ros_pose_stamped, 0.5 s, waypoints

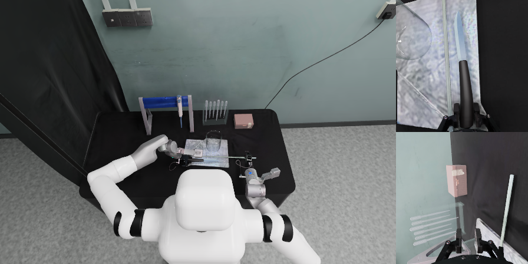R 427 -241 121, 92 -1 -40, -40 1 -92, 21. L 431 79 36, 19 -43 -88, -97 4 -23, 23. Camera -136 5 1222, 54 2 -84, 3 -100 0
right_pose: {position: {x: 0.4267, y: -0.2406, z: 0.1211}, orientation: {x: -0.589, y: 0.594, z: -0.388, w: 0.386}}
right_gripper: {position: 0.0210}
left_pose: {position: {x: 0.4309, y: 0.0792, z: 0.0364}, orientation: {x: 0.652, y: -0.719, z: 0.229, w: 0.075}}
left_gripper: {position: 0.0234}

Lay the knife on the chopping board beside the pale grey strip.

right_pose: {position: {x: 0.4267, y: -0.2408, z: 0.1211}, orientation: {x: -0.589, y: 0.594, z: -0.388, w: 0.386}}
right_gripper: {position: 0.0216}
left_pose: {position: {x: 0.4314, y: 0.0792, z: 0.0263}, orientation: {x: 0.652, y: -0.719, z: 0.228, w: 0.076}}
left_gripper: {position: 0.0126}
